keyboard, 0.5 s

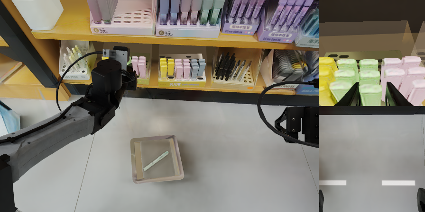R 312 369 181, 2 87 49, 100 1 -4, 98. L -111 464 445, 11 29 95, 99 -1 -12, 28. Camera 678, 0 85 53, 100 0 0

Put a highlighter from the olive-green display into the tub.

-
